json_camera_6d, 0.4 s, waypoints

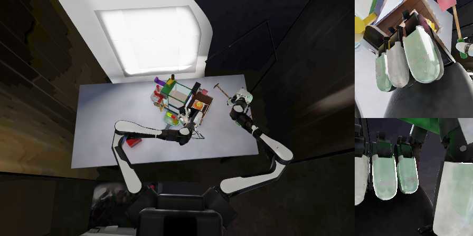R 342 -113 1159, -54 -34 77, -73 64 -23, 18, tips 45 99 72, 49 54 77, 24 79 11, 36 79 -5, 51 78 -21. L 31 -31 1092, -53 -22 82, 82 -40 42, 14, tips 20 -96 66, 22 -53 69, 16 -78 7, 32 -76 -5, 50 -74 -17. Camera 1191, 1 -35 -94
{"right": {"position": [0.342, -0.113, 1.159], "rotation": [0.413, 0.686, 0.600, -0.731, 0.642, -0.231], "gripper": 0.018, "thumb": [0.045, 0.099, 0.072], "index": [0.049, 0.054, 0.077], "middle": [0.024, 0.079, 0.011], "ring": [0.036, 0.079, -0.005], "little": [0.051, 0.078, -0.021]}, "left": {"position": [0.031, -0.031, 1.092], "rotation": [-0.233, -0.890, -0.391, 0.816, -0.398, 0.419], "gripper": 0.014, "thumb": [0.020, -0.096, 0.066], "index": [0.022, -0.053, 0.069], "middle": [0.016, -0.078, 0.007], "ring": [0.032, -0.076, -0.005], "little": [0.050, -0.074, -0.017]}}

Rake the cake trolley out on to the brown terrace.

{"right": {"position": [0.340, -0.109, 1.220], "rotation": [0.392, 0.711, 0.584, -0.759, 0.608, -0.233], "gripper": 0.000, "thumb": [0.045, 0.099, 0.072], "index": [0.049, 0.054, 0.077], "middle": [0.024, 0.079, 0.011], "ring": [0.036, 0.079, -0.005], "little": [0.051, 0.078, -0.021]}, "left": {"position": [0.030, -0.037, 1.094], "rotation": [-0.234, -0.889, -0.393, 0.809, -0.402, 0.428], "gripper": 0.036, "thumb": [0.020, -0.102, 0.068], "index": [0.022, -0.048, 0.070], "middle": [0.016, -0.078, 0.007], "ring": [0.032, -0.076, -0.005], "little": [0.050, -0.074, -0.017]}}
